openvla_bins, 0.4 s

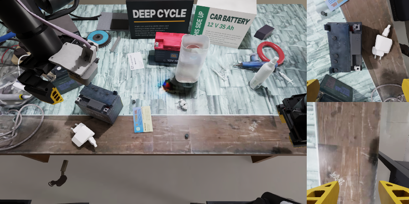R 345 68 436, 26 47 85, 4 87 -49, 43. L -188 -49 403, 14 57 81, -38 78 -49, 94. Camera 511, -1 -49 -87

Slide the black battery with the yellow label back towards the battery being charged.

128 128 128 128 128 128 119 128 128 128 129 128 127 255
